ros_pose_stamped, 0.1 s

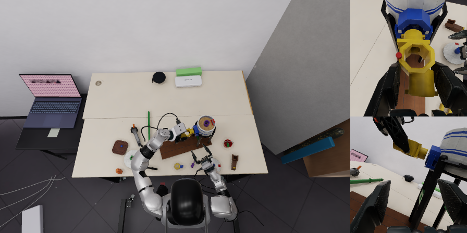R 281 -82 157, 79 52 34, 40 -84 36, 69. L 351 -14 209, 25 -74 -62, -95 -33 0, 41. Camera 20 39 1116, 44 0 -90, -2 -100 -1
right_pose: {position: {x: 0.2811, y: -0.0821, z: 0.1566}, orientation: {x: -0.507, y: -0.271, z: -0.815, w: 0.076}}
right_gripper: {position: 0.0685}
left_pose: {position: {x: 0.3511, y: -0.0136, z: 0.2088}, orientation: {x: 0.734, y: -0.523, z: 0.353, w: 0.252}}
left_gripper: {position: 0.0410}

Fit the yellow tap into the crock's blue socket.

right_pose: {position: {x: 0.2810, y: -0.0821, z: 0.1567}, orientation: {x: -0.508, y: -0.271, z: -0.814, w: 0.077}}
right_gripper: {position: 0.0698}
left_pose: {position: {x: 0.3517, y: -0.0166, z: 0.2102}, orientation: {x: 0.736, y: -0.522, z: 0.353, w: 0.247}}
left_gripper: {position: 0.0253}
